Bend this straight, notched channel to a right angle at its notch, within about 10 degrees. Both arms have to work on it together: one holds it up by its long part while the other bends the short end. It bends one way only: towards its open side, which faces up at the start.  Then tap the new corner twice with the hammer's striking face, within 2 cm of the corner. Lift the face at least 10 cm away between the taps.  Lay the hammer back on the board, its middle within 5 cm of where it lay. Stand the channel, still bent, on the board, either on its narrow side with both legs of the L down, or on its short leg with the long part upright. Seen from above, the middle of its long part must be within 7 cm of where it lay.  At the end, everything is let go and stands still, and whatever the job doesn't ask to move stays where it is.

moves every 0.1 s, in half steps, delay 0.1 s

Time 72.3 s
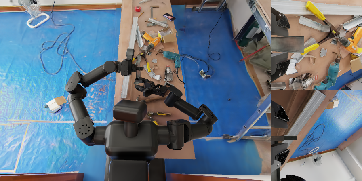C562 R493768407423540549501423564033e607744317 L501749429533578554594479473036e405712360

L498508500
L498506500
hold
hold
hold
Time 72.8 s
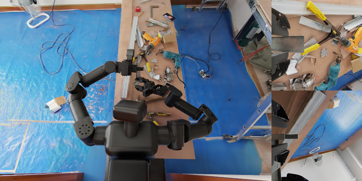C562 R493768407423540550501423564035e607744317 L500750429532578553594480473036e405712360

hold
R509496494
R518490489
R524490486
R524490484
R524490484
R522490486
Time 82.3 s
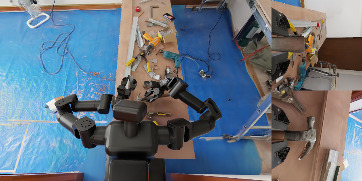C562 R514782378437577486480501598023e610734323 L487744403531517594595500468036e381734336

R501464518502504502490
R501464518502506502490
R500472524504510501490
R499480531504512501490
R499484533502512502490
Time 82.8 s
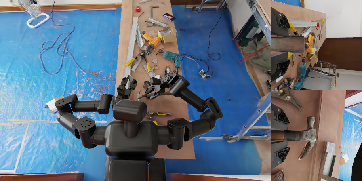C562 R515776382437577491487501599023e610732324 L487744403531517594595500468036e381734336

R500484535502514502490
R502484538504514501490
R501484530504510501490
R499486529502512502490
R499486533502514502490
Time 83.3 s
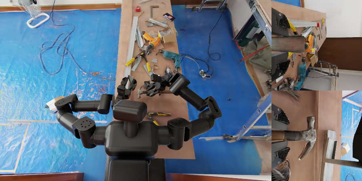C562 R516775388436577498498501600023e608733326 L487744403531517594595500468036e381734336

R500486536502514502490
R502486536502514502490
R502486536502514502490
R501486528502510500490
R499486529504510499490
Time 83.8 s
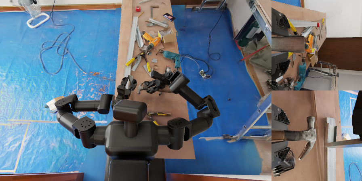C562 R517775396437577506511501599023e606734328 L487744403531517594595500468036e381734336

R499486533504512501490
R502486536502514502490
R502484538502514502490
R500484536502514502490
R501486528502510502490
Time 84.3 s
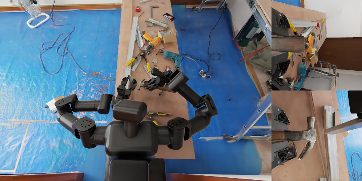C562 R518774403438578513522501597023e604735331 L487744403531517594595500468036e381734336

R499486529504510501490
R500486535504514501490
R498484537502514502490
R500484535502514502490
R500484535504514501490
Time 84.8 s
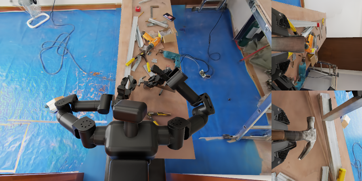C562 R519774409441578520533501594023e601736334 L487743403531517594595500468036e381734336

R498484527502510502490e494490513
R494486523502510502490e492492515
R494488525504512499490
R489488520502510500490
R487486518502510502490
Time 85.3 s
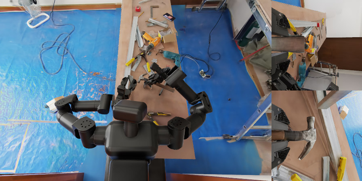C562 R518773414444578527543500590023e598737337 L487743403531517594595500468036e381734336

R492486522502510502490
R491486518502508502490
R493488517502508502490
R492486515504506501490e497490509
R492488512502506502490e501488508
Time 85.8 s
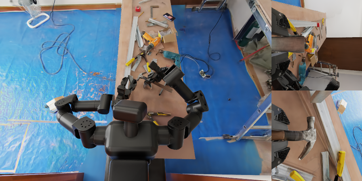C562 R516773417446578531550500587023e593739340 L487743403531517594595500468036e381734336

R494488513
R490490512504504501490
R485490509504504501490
R485490505502504502490
R485488507502504502490
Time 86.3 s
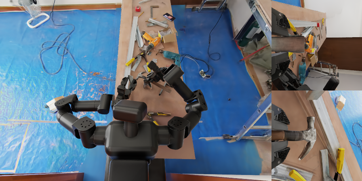C562 R515773419448578534554500584023e592738342 L487743403531517594595500468036e381734336

R487488506502504502490e497490509
R487490506502504502490e501486508
R494488513504506501490
R492490512
R489490506
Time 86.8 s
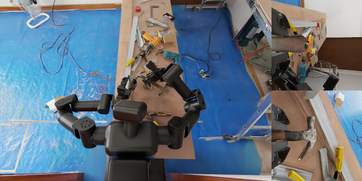C562 R513773419449578536557500582023e590738343 L487743403531517594595500468036e381734336

R495490507
R499490506
R499490504
R497490505
R497490507
R497492505
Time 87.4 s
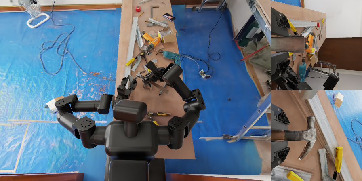C562 R512773419449578536557500582023e590739343 L487743403531517594595500468036e381734336

R498494502
R498496502
R498496502
hold
hold
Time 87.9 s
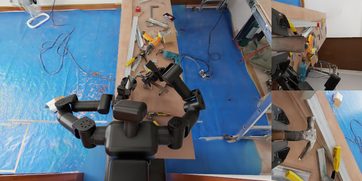C562 R512772420448577537557499582023e589739343 L487743403531517594595500468036e381734336

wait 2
R498498488500500498490
R494498477
R492496475
R492500477498488500490e532466497
R494500479500476498490e550440494
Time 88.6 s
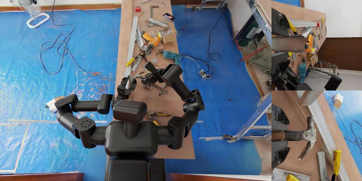C562 R510771416447577535555500583023e589739343 L487743403531517594595500468036e381734336

R501504480501470496490
R493508473499466496490
R494508477498478498490
R505506503500508498490
R513506518498528498490
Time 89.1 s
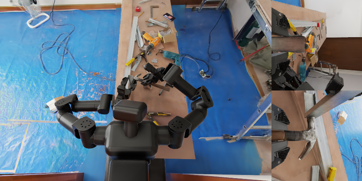C562 R508770412442578525538499592023e597729342 L487744403531517593595500468036e381734336

R509502515500522500490e494504503
R506498513500524502490e494506503
R516498520500534500490
R511488518501528504490
R507478515501516506490
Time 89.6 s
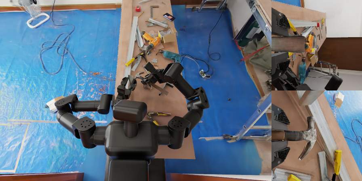C562 R510770416450578538559499581023e594733343 L487743403531517593595500468036e381734336

R509474517503514506490e514484498
R507476515503514508490e523474494
R515480518505514503490
R510486512502510502490
R504482510503506508490
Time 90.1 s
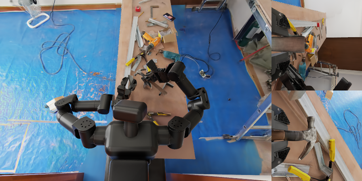C562 R512764419451574546569499573023e595732343 L487743403531517593595500468036e381734336

R504478513506506509490e530478485
R506476513508508509490e533472482
R508476513509508507490
R503478508507506507490
R503482506505506507490
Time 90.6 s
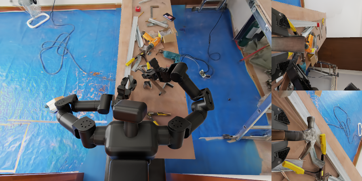C562 R512757423449567554573501568023e599730340 L487743403531517593595500468036e381734336

R504478510505504507490
R504478511507504507490
R504474513508504509490
R506474511508504509490
R506474511508504509490
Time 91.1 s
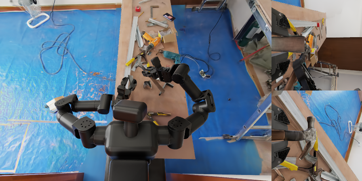C562 R513751426446560560575502566023e601730338 L487743403531517593595500468036e381734336

R504476510507502507490
R503488504
hold
hold
hold
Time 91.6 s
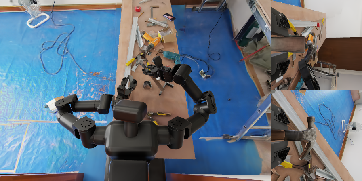C562 R513747428445555563576502565023e602731336 L487743403531517593595500468036e381734336

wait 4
R499510494497500496490
R498522488493498493490
R495528485490496490490
R496528487490498490490
R496526489492498489490
R496528487490496490490
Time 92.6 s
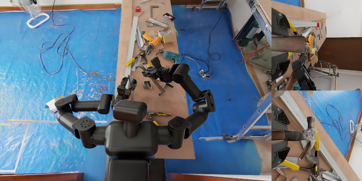C562 R513753424448563558575501566023e600730338 L487743403531517593595500468036e381734336

R496520490493498493490
R499520492495498493490
R498526490492494491490e499482508
R496530487490492491490e500478510
R500530488492494489490
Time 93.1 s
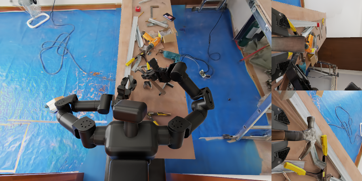C562 R512758421450570552572501569023e599728341 L487743403531517593595500468036e381734336

R502530487492494489490
R498526490492494491490
R496524490495492493490e501480508
R496526489495490493490e505476503
R500528486497488492490
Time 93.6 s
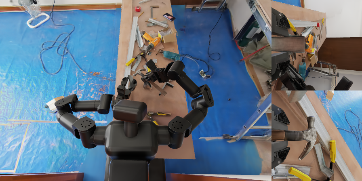C562 R511765418452576544568500574023e598725343 L487743403531517593595500468036e381734336

R497530484497488492490
R497530482495488493490
R495522485495490495490
R494512487499478496490e508474501
R491508485500466498490e514466498
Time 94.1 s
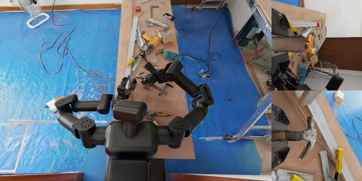C562 R510770415451579536559500581023e598723344 L487743403531517593595500468036e381734336

R492506479500464498490
R489506473500466498490
R494504479500478498490
R504496499500506498490
R510490512498526498490
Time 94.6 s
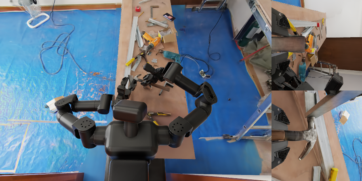C562 R508771411444579524538499592023e600717343 L487743403531517593595500468036e381734336

R507486517500522500490
R511484514500518500490
R516484509500518500490
R519480507500514500490
R523482504500508500490e513476492
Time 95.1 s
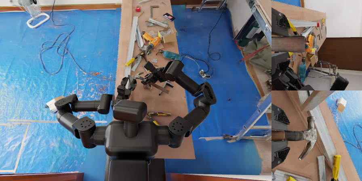C562 R510767413449580533554499584023e599718344 L487743403531517593595500468036e381734336

R527484504500500498490e520468488
R531484505502496498490
R518492501
R508500499
hold
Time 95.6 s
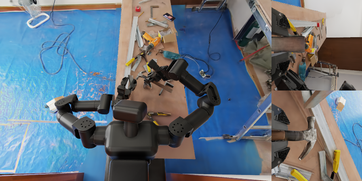C562 R516763413449579533554499584023e603714341 L487743403531517593595500468036e381734336

hold
hold
hold
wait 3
R509502490500492500490
R515504481500486500490
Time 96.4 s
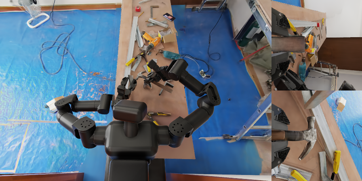C562 R516763413449579533553499585023e603714341 L487743403531517593595500468036e381734336

R518506477500484500490
R514506477500484500490
R512508474500484500490 L505504507
R509508472500482500490 L511506516
R507510470500482500490 L516506520
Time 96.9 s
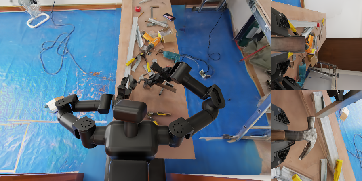C562 R520765407444579525540499592023e608712335 L488744404531517594595501469036e381734336

R507510470500482500490 L516506520
R505508481498488500490 L510504510
R501508482498490500490 L512504512
R496508478500486500490 L517504519498500500490
R497512472500484500490 L518506523
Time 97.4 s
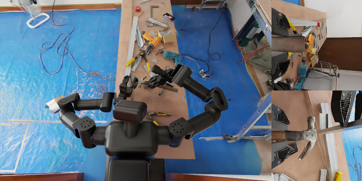C562 R521766402441579517528499596023e611712331 L490746408531517594595501469036e384735338

R495512468500484500490 L518504523e517516507
R498512476498488500490 L513504518e513516502
R496512474498488500490 L513506516
R493514473500486500490 L516508520498502500490
R493516469498484500490 L518508523
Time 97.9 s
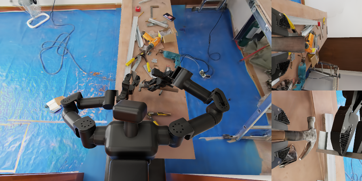C562 R520768396440579511515499599023e612712329 L494748413531518593595501469036e388738341

R491516469498482500490 L518506523
R494512475498486500490 L515504518
R493512473498488500490 L515508516
R493514473500486500490 L515512518
R493516469498484500490 L515516518498500500490
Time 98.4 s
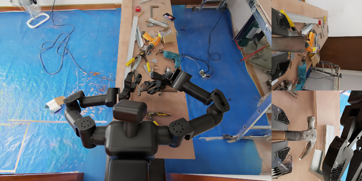C562 R518771390438579502502498600023e613713328 L497750419531519593595501468036e392739343

R492516467498484500490 L515518518
R494514475498486500490 L515516514
R494516475498488500490 L511518506
R494520477498488500490 L509522503
R493522473498486500490 L506528501
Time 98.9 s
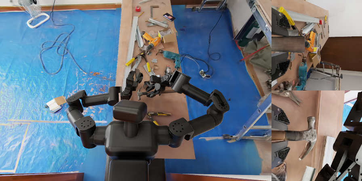C562 R516774384438579495489498599023e613714327 L499753423531519593595501469036e395740345

R491524473498486500490 L506528501496502501490
R491524473498486500490 L508528501
R494518477498490500490 L506520501e507520491
R496522487 L506518497e507520491
R497528492 L502514498
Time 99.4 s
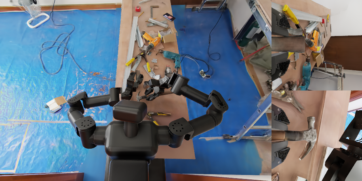C562 R514778379439578488479498598023e613715327 L500759424531521593595501468036e396743344

R497532492498496498490 L504514499
R497532494 L504516497
R495528493 L504516497
R497526492 L504514497
R497522494 L504512497
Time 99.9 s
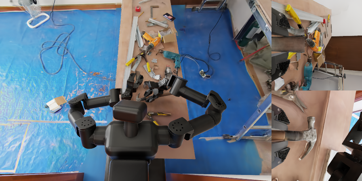C562 R513784378440579487477499597023e612718328 L500762424531521593595501468036e396745342

R497522496498498500490 L505512495
R497520496 L505510495
R499516494 L506508497
R499514496 L504508497
R499514496 L504508497
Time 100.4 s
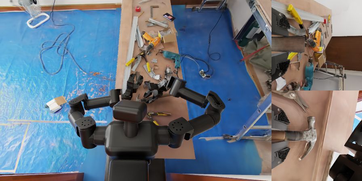C562 R513788377440579486476499597023e611719328 L500764424531521593595501468036e396746342

R499516496 L504508497
R497516496 L504508497
R498514498 L506508497
R498512498 L506508497
R500514498 L506506497
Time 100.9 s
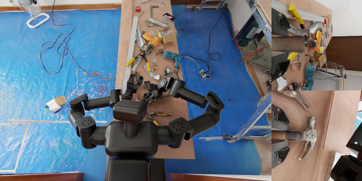C562 R513791377440579486476499597023e611720329 L500765424531521593595501468036e396746342

R499514496 L503506495
R499514496 L505508495
R497512496 L504508497
R497514496 L504508497
R497514496 L504506497
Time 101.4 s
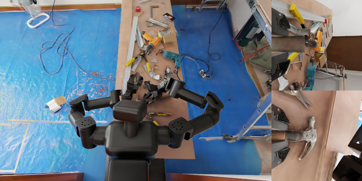C562 R513793377440579486476499597023e611721329 L500766424531521593595501468036e397747341

R500512498 L506506497
R500508498 L506504497
R501506496 L503504495
R501506496 L503504495
R501506496 L504504497
R501506496 L504504497
R500504498 L504502497
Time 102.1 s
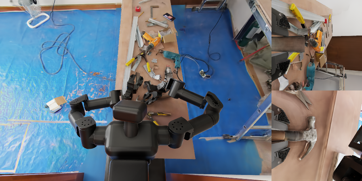C562 R512795377440578486476499597023e611722329 L500767424531520593595501468036e397747341

hold
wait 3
R502502500500500500516 L500500500498500500521
R502500500500500500516 L498500498498500500521
R502500500500500500513 L498498498500500500519
R502496500500500500506 L498494500502498500509
